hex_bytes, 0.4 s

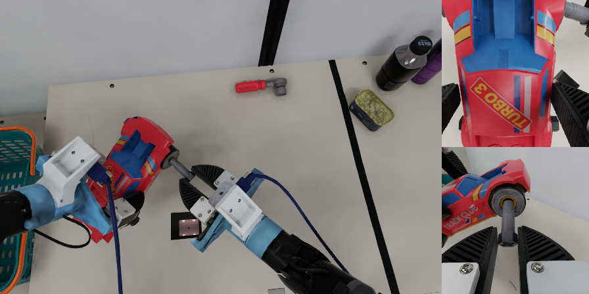R -58 548 133, -73 26 63, 66 -1 76, 20. L -196 549 131, 38 82 43, 76 -1 -65, 94. Camera 723, -1 94 33, 100 1 0

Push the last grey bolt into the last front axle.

7DE8028138047F5808EEA7FC7FF802800800800718
